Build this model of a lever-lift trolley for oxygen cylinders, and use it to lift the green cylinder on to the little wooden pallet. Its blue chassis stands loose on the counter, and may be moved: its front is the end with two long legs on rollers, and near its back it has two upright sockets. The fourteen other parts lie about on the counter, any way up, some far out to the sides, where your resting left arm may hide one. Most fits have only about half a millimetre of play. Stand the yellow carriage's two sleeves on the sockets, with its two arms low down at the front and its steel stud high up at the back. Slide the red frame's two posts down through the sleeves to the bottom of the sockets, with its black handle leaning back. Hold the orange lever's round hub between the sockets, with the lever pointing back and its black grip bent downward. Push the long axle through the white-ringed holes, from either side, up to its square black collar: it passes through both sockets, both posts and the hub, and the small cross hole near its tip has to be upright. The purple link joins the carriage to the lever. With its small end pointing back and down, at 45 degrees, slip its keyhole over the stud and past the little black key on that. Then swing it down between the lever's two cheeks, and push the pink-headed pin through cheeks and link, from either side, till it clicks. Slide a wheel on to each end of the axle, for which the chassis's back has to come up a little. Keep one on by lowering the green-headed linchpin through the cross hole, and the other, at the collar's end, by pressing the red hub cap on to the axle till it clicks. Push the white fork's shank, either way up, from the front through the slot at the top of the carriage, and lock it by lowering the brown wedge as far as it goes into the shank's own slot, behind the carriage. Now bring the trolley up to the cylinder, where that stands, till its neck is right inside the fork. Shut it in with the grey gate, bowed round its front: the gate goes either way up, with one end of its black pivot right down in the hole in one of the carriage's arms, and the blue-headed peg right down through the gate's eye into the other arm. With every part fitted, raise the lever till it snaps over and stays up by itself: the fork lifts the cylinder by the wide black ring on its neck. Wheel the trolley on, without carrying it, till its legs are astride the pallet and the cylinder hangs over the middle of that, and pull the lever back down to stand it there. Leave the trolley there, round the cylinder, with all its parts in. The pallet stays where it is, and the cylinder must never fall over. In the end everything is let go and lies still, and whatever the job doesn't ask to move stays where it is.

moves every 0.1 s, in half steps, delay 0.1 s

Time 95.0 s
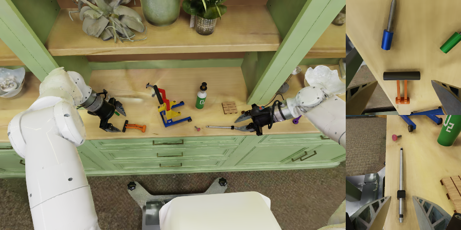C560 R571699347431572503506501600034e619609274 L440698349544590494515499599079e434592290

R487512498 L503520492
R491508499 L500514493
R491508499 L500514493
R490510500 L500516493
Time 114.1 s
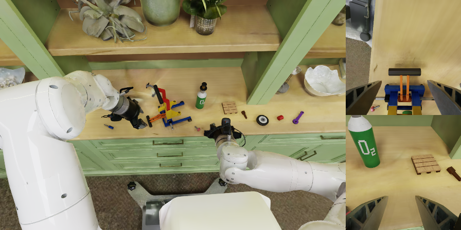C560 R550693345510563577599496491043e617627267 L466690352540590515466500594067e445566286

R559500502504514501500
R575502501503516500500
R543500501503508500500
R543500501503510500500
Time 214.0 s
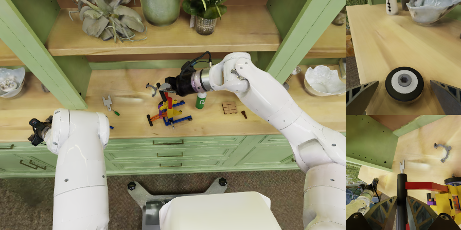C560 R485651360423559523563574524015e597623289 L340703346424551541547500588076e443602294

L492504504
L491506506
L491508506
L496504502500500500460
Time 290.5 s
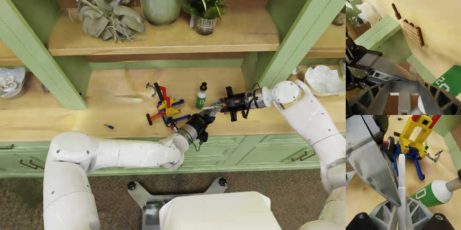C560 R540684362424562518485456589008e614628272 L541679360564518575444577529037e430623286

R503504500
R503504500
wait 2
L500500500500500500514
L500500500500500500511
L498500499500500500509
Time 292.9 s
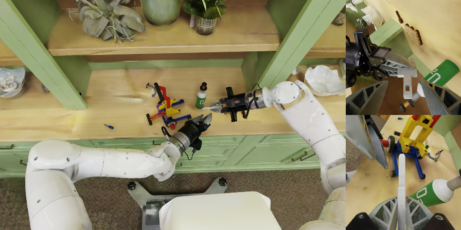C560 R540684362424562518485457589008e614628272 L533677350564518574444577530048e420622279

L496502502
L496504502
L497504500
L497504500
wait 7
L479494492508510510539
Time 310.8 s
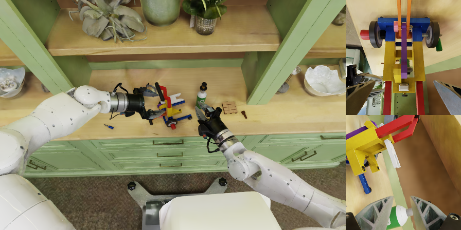C560 R527672359453508588535410526027e619641243 L485672361581550530465500594086e409594272

R561512486480512525500
R562514487480512522500
R561514486480510522500
R561512486481510523500
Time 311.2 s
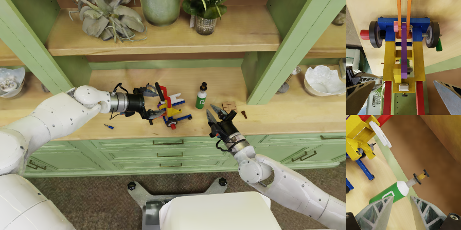C560 R541675357460514590553423536027e624636238 L485672361581550530465500594086e409594272

R562516487480512525500e520468475
R561518486478512524500e519466477
R561518486480510522500
R560518488481510523500
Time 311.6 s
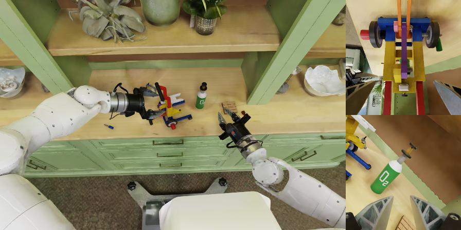C560 R554679355465521591569440541027e628628234 L485672361581550530465500594086e409594272

R562520487481512523500
R564524489480512522500
R564526489480510522500
R562526487480510522500
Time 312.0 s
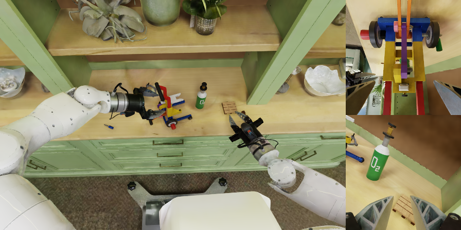C560 R565683353468527591581458541027e631618233 L485672361581550530465500594086e409594272

R562528487478510521500
R562530487480510522500
R562530487480510522500
R537522492488506511500
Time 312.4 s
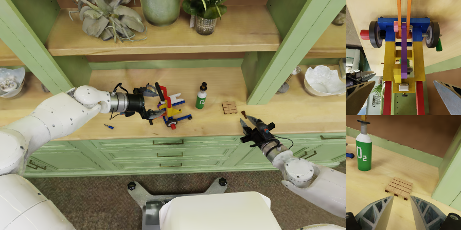C560 R580690350470536588591484538027e633607236 L485672361581550530465500594086e409594272

R531518495490504508500
R532522493488506514500
R537522496489506512500
R523518494492504509500
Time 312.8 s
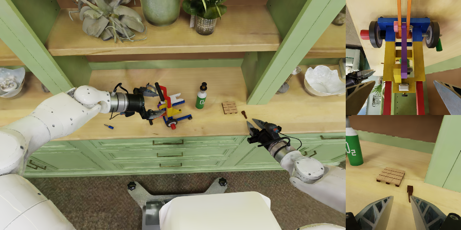C560 R587693349471541586594494535027e634604237 L485672361581550530465500594086e409594272

R512514504497502505500
R502514511498500503500
R501510516
R500502517500500503500
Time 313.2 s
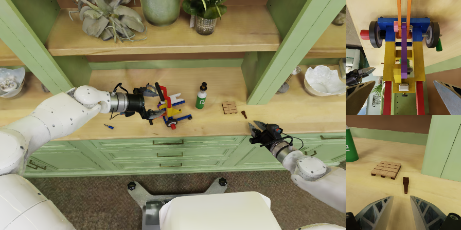C560 R588697350471543586594497534027e633606236 L485672361581550530465500594086e409594272

R500504514498500503500
R501504513
R501502513500502503500
R499504512
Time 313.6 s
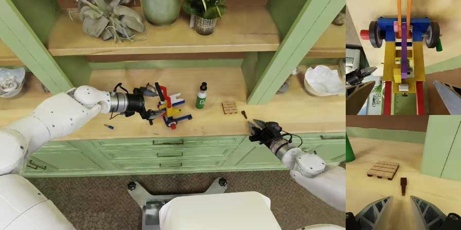C560 R589698353471543585594499533027e633611235 L485672361581550530465500594086e409594272

R497500508
R498498503
hold
hold
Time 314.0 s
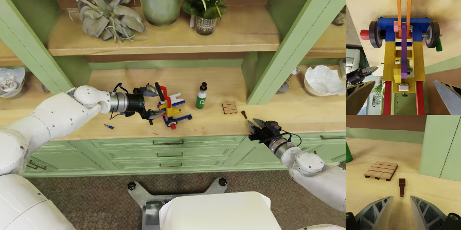C560 R589699354471543586595500532027e632614234 L485672361581550530465500594086e409594272

R491506516
R488512528
R490510532
R493506527
R495506521
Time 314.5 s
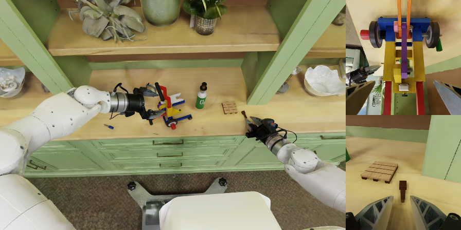C560 R587701359471543585595500533027e630622233 L485672361581550530465500594086e409594272

R495504518
R495504514
R496502509
R496504509
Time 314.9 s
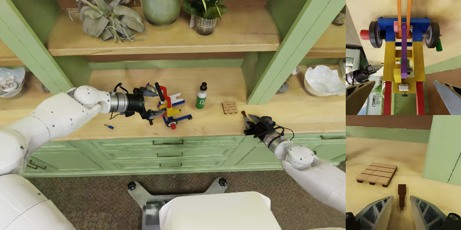C560 R586702362471543586595500532027e629626234 L485672361581550530465500594086e409594272

R495506511
R495506511
R497502508
R499500502500500500472
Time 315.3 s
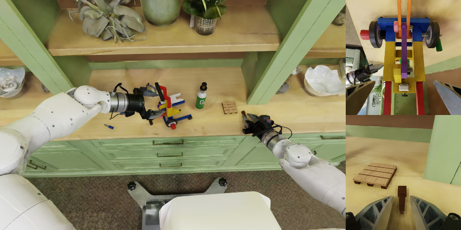C560 R586703363471543586595500532027e628628235 L485672361581550530465500594086e409594272

R500500500498500499472
R498500499498500499486
R498500499500500500493
R498500499500500500493
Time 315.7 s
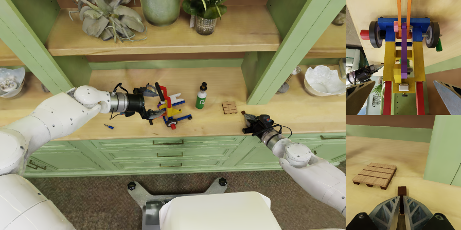C560 R586703364471543585595499532008e628628235 L485672361581550530465500594086e408594272

R500500500500500500493
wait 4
R496470499500498503493 L478478490495498494460
R491438499500496503493 L457456482488494489460
R456422496505484506493 L449440479481488485460
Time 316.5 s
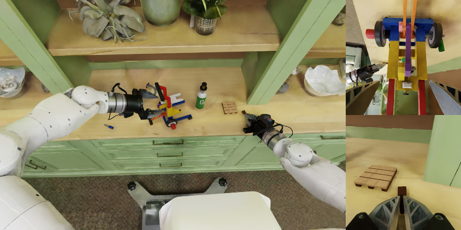C560 R585700363470543585594501533008e629626235 L483670359582549529465504593064e407593270

R424428493508472510493 L457438470478488482468
R421446491505472513493 L485462465480488484480
R433452498506476512493 L510484468480490486492
R442462499508478510493 L522496464482492487500
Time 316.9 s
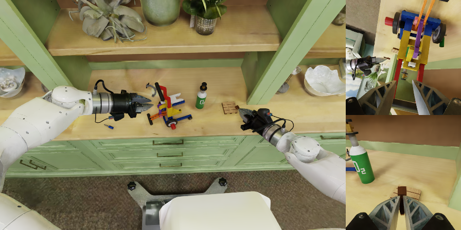C560 R572687362453537580587506549008e630621236 L477661353585544529458523588023e401592262

R442466499508478510493 L526498467485490487500
R439466497505478511493 L533502462481490485500
R450468499503482509493 L530504467484494489500e494498488
R476482503504492505493 L532506464480492486500
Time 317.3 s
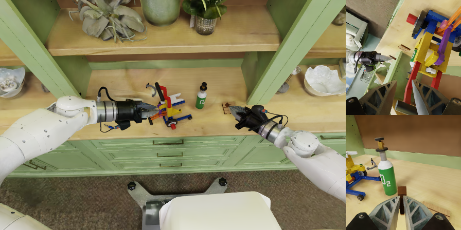C560 R559680361438530572577510562008e629624237 L483661346587539529456538581022e399593258

R496496502 L540506457475488483500
L544506458474488482500
L542508464472488481500
L541508480472488481500
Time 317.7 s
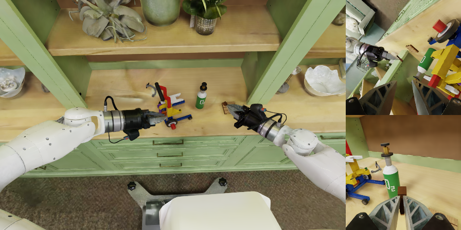C560 R558679361436528571576511564008e629626238 L491662339589534530456557569022e398594255

L543510491474488482500
L545506505474488482500
L547500513475488480500
L548502519477488481500
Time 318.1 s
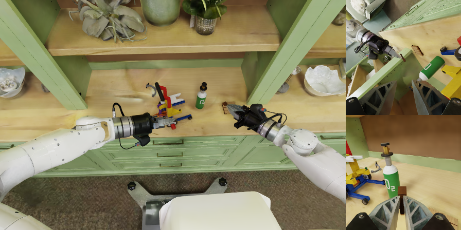C560 R558679361436528571576511564008e629626238 L500664339591526533460578549022e399597259

L547504520477488481500
L553504522475488480500
L556506524475488480500
L565510526479490485500
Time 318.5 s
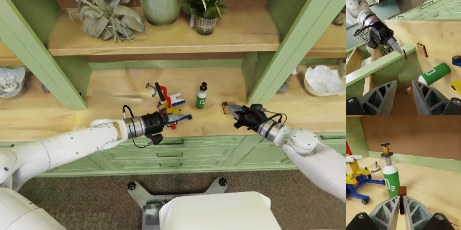C560 R558679361436528571576511564008e629626238 L510666343591520537468590529022e404600267

L567514530482492487500e543516554
L562510526486494488500e542516549
L562514523491496492500
L565518526491496492500
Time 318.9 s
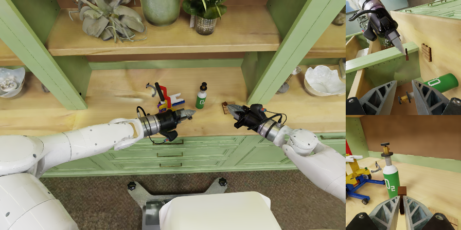C560 R558679361436528571576511564008e629626238 L522669349590517540474595517022e412604276

L565514529493498493500
L564514530495498497500
L564512530
L559508524500500497500
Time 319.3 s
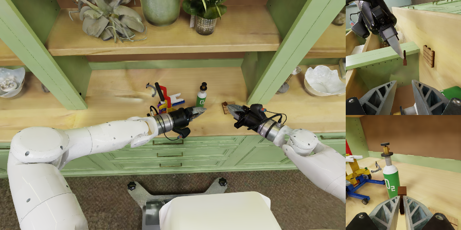C560 R558679361436528571576511564008e629626238 L534673355590517541476596512022e421609283

L541506519
L533504516
L530502516
L527500514
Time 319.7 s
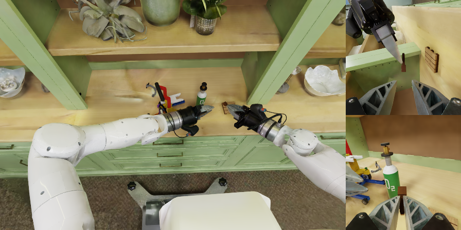C560 R558679361436528571576511564008e629626238 L542676358590516541477597512022e427612287

L521500512
L519498508
L517498507
L516498509
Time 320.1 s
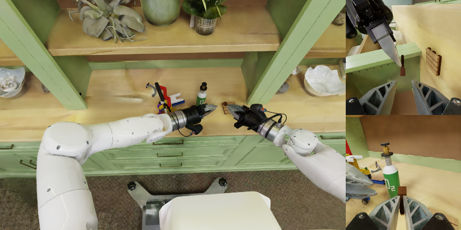C560 R558679361436528571576511564008e629626238 L545676359590516541477597512022e430614288

L515498510
L513496509
L511496508
L507496505
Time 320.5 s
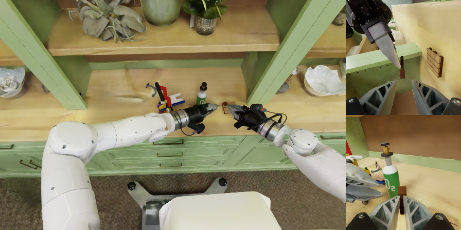C560 R558679361436528571576511564008e629626238 L547677360590516541477597512022e433615289

L503494502
L503494502
L503494502
L503494502
L503494502
L502494504
L500494503
hold
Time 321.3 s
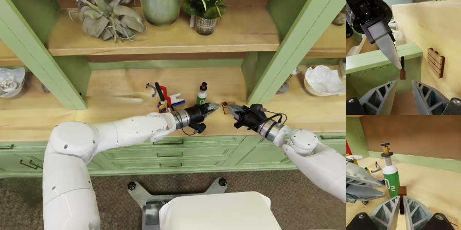C560 R558679361436528571576511564008e629626238 L548677360590516541477597512022e434615289

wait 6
L516502509498498499500
L529504515
L532504513
L518504505498498499500
L514504505
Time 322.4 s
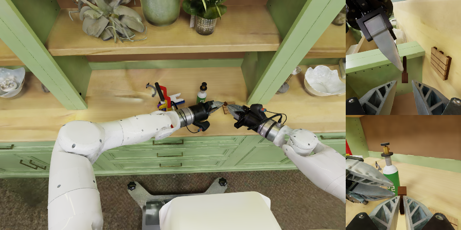C560 R558679361436528571576511564008e629626238 L552677363589516542478597511022e437616291

L515508503
L517506504
L515506506
L510504502
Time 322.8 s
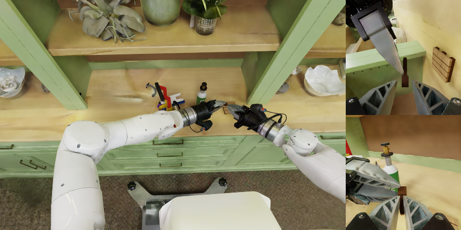C560 R558679361436528571576511564008e629626238 L555677365589515543478597510022e440617291

L510506502
L512506504
L513506502
L507504500500500500478
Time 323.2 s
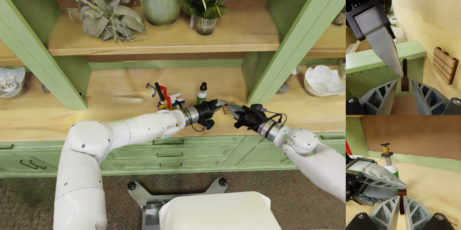C560 R558679361436528571576511564008e629626238 L557677366589515543478597511022e442618292

L503504500500500500478
L501502498500500500491
L501502498500500500492
L501502498500500500492
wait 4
R500500500500500500514
R500500500500500500511
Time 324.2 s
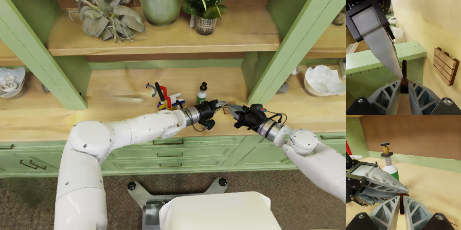C560 R558679361436528571576510564010e629626238 L557678366589515543478597510009e442618292

R500500500500500500508
hold
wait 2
R512494486
R523490474
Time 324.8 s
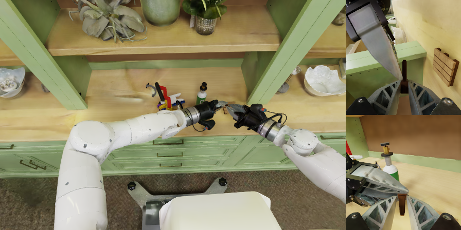C560 R559679360436528571576511564018e629624238 L557678365589515543478597510009e442618292

R518492478
R511496481
R513492482
R514494483
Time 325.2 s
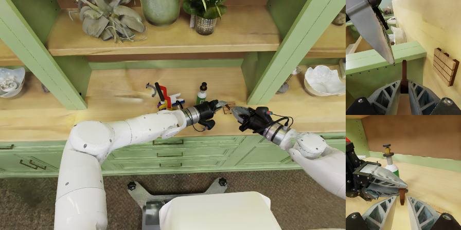C560 R562677356436528571576510564018e632617236 L557678365589515543478597510009e442618292

R510496485
R506496487
R507496490
R507496490
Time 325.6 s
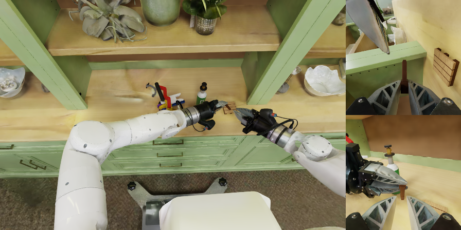C560 R564676354436529571576510564018e633611236 L557678365589515543478597510009e442618292

R507496490
R506496492
R503498495
hold
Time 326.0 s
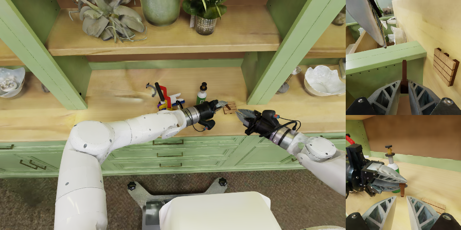C560 R566676352436529571576510564018e633607237 L557678365589515543478597510009e442618292

hold
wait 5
L478488482496502499492
L458478466493504500492
L462482478
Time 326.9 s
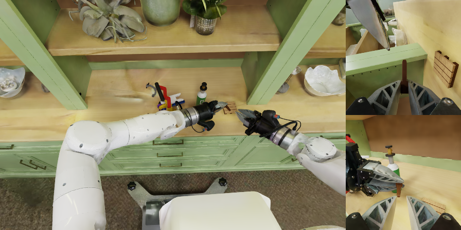C560 R566675352436529571576510564018e633607237 L554675362590516541479597508009e438616291

L459486474494504501492
L451484461493506500492
L439478462492504501492
R477504501500492497500 L439478462492504501492
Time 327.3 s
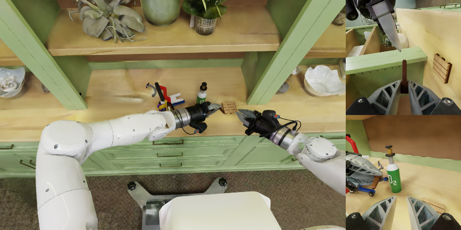C560 R566675352436528571576510564018e633608237 L545671355591517537480598504009e428610287

R456506501497484493500 L437478464494504501492
R449500503500484493500 L436482465494506501492
R445498506503482492500 L434484469494506501492
R436504501500478493500 L431484474494506501492
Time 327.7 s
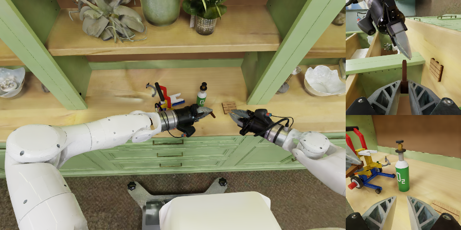C560 R557677351431533564569507572018e632615237 L535666348593518532480598502009e418605281

R437502507500480493500 L431486474494506501492
R437500507500480493500 L428488481502506501492
R435502506499478492500 L424492486506508502492e472478471
R436504504499478492500 L424496491508508503492e477480474
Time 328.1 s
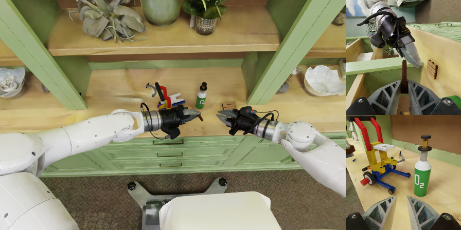C560 R542680351423540550556504583018e627627243 L520663342595518525481598503009e410601274

R432502506500478493500 L427498500515508506492
R429506504500476490500 L429502504521508505492
R436504504499480492500 L438504505518506505492
R436502504499480492500 L448506508520504507492
